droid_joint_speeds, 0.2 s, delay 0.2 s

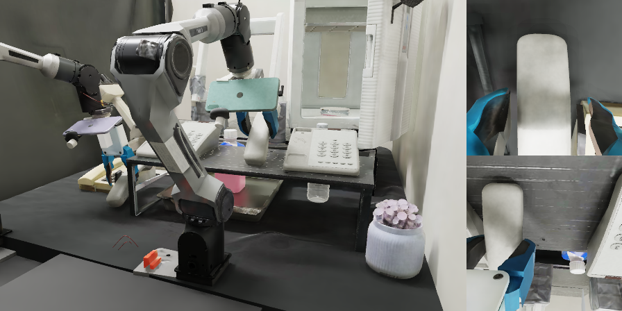R joints -6 54 -62 0 69 -49, 279 -317 226, 56 -6 -83, 7 100 -2, 51. L joints -25 87 -65 0 64 -71, 294 76 54, 9 -11 -99, 11 99 -10, 50. Camera -609 -487 380, 94 25 -23, 26 -97 1

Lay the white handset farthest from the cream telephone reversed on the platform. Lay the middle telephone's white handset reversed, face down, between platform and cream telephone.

[-0.01, 0.14, -0.04, 0.01, 0.00, -0.01, 0.66, 0.00, 0.06, 0.04, 0.00, -0.11, 0.00, 0.65]
